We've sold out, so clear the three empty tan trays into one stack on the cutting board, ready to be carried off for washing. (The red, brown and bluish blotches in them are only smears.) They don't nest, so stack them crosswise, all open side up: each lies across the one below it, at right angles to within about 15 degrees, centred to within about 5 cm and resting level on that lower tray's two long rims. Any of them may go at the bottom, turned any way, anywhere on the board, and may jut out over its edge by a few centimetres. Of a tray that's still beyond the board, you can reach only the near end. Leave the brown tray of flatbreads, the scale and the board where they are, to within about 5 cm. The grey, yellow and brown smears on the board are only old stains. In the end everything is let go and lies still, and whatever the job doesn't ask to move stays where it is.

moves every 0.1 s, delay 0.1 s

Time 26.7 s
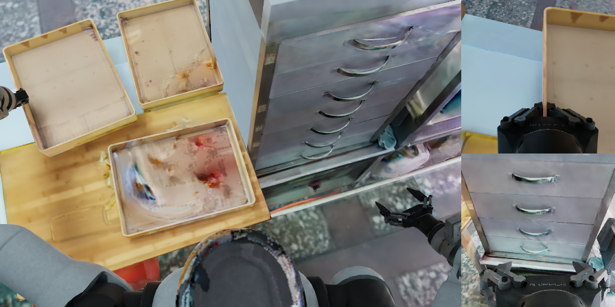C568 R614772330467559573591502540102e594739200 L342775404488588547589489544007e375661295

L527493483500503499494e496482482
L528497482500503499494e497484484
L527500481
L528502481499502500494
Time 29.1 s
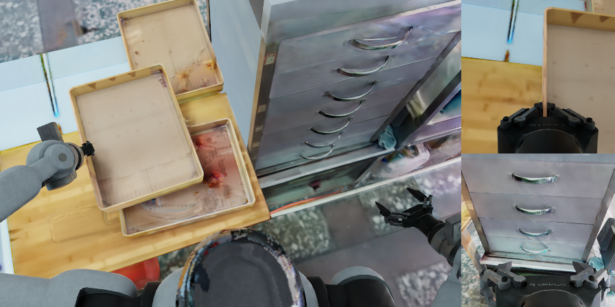C568 R614772330467559573591502540102e594739200 L398772362493588548593489535007e364656260

L527501481499503500494
L527501481499503500494
L526501480
L526501480500502500494
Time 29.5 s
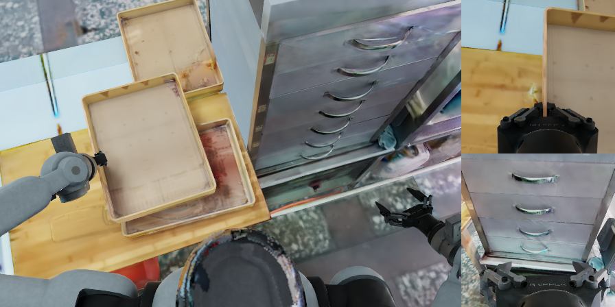C568 R614772330467559573591502540102e594739200 L407772355493588547594489533007e364655259

L527502480500503500494
L527501480500503500494
L527502480
L528501481499503500494
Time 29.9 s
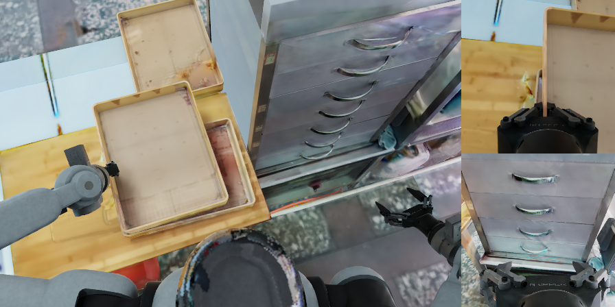C568 R614772330467559573591502540102e594739200 L416772348494588548594489532007e364656259

L528501481499503500494
L527505481500503500494e496517503
L526508481e497518506
L519516485
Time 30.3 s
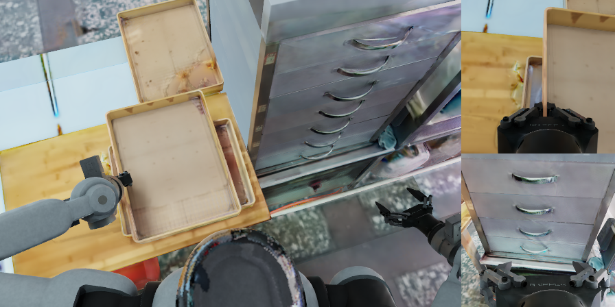C568 R614772330467559573591502540102e594739200 L425773341495588548595489530007e363660262

L512518492
L506518495
L503510497
L502508498
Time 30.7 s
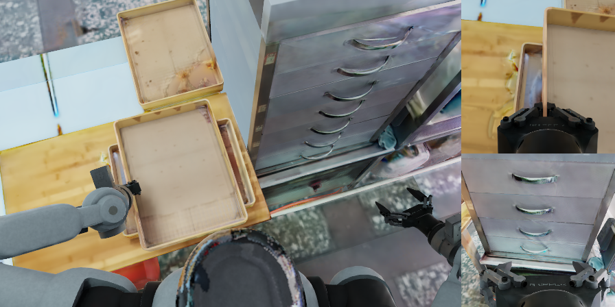C568 R614772330467559573591502540102e594739200 L429779338495588547595489530007e364662268

L502509499
L502510499
L502508500
L502507500
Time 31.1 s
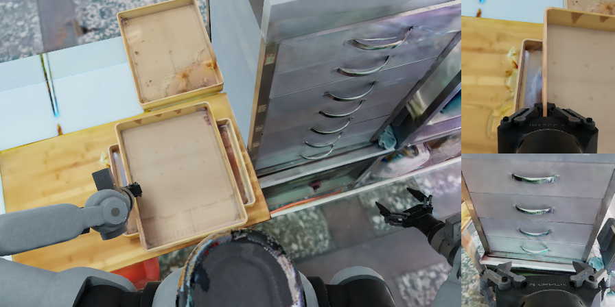C568 R614772330467559573591502540102e594739200 L429782338495588547595489530007e364662271

L502507499
L502507499e500503503
L501507498e500503503
L501505497
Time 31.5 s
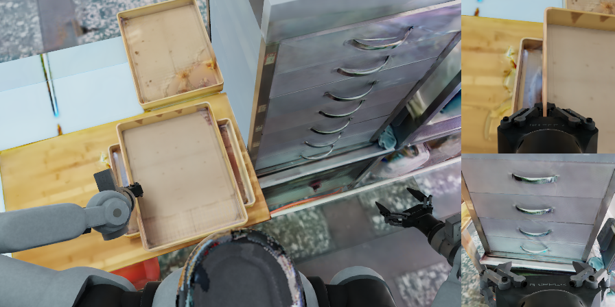C568 R614772330467559573591502540102e594739200 L430784338495588548595489530007e365663273

L501503497
L501503497
L501503497
L501503497
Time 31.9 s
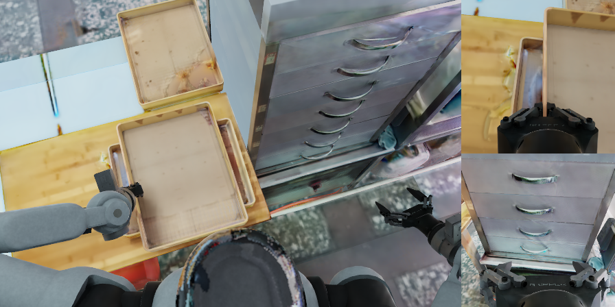C568 R614772330467559573591502540102e594739200 L430784338495588548595489530006e365663274

L500502497
L500502497
L500502497
L500502497499501500535
L500501497499501500535
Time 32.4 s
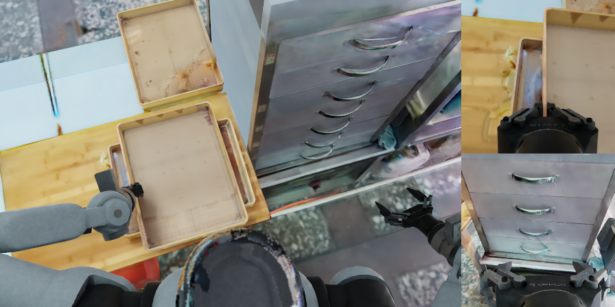C568 R614772330467559573591502540102e594739200 L430784339496587548595489529009e365663274

L498495497499500500528
L497489498499500500510
L498478500
L498472500
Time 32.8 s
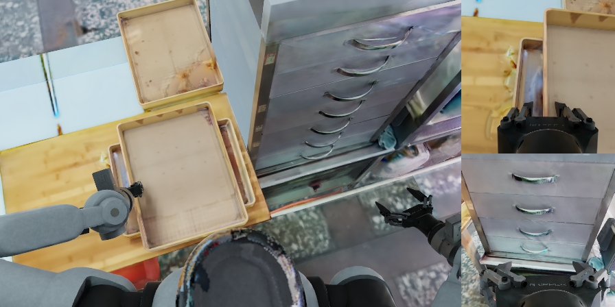C568 R614772330467559573591502540102e594739200 L429782338496588547595489529039e364663269

L499474509
L499478518502500500500e500499495
L495480526e502492507
L495483528
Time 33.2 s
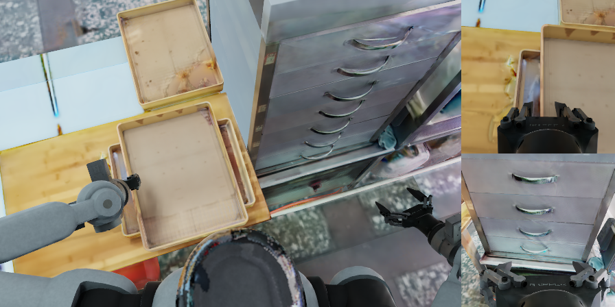C568 R614772330467559573591502540102e594739200 L429773341497588547595488529040e362664263

L495488530
L494492530502500501500
L494495531
L494498530
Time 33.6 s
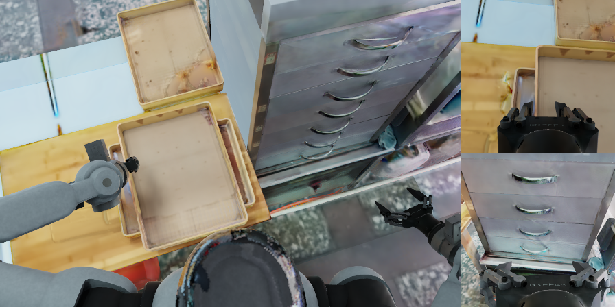C568 R614772330467559573591502540102e594739200 L428768352496587549595488528040e365658270

L493498532502500502500
L493499531
L495499531e507498519
L494499532e506501517
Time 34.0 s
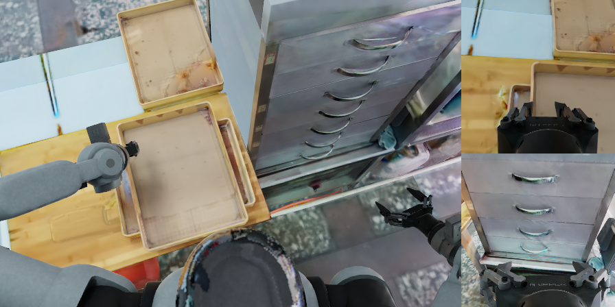C568 R614772330467559573591502540102e594739200 L427768364496586550595489528040e369653279

L494499532502500500500
L494498532
L494499530
L494498531501499501500
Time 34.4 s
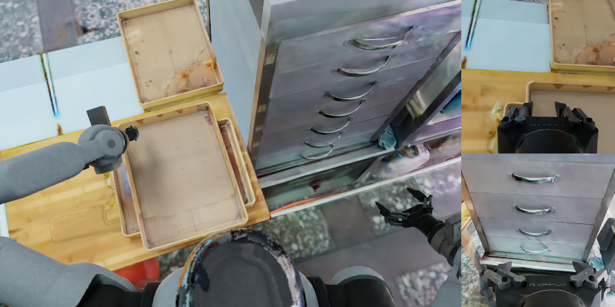C568 R614772330467559573591502540102e594739200 L426768376496586551595488528040e372653285

L494499531
L494499531502500501500e506506516
L494499532e504509514
L494499530
